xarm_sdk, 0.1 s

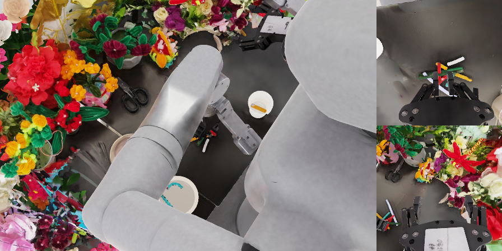R 268 -226 229, 82 11 -56, 15 -99 3, 70. L 224 -48 53, -14 2 -99, 12 99 0, 13. Camera 63 261 1249, 17 -23 -96, -81 -59 0
right.set_servo_cartesian([267.7, -226.0, 229.4, 177.4, -55.8, 10.8])
right.set_gripper_position(850)
left.set_servo_cartesian([224.0, -47.7, 52.8, 179.9, -8.2, 173.1])
left.set_gripper_position(163)

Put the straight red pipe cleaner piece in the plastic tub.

left.set_servo_cartesian([223.3, -52.6, 52.6, 180.2, -8.5, 173.1])
left.set_gripper_position(181)
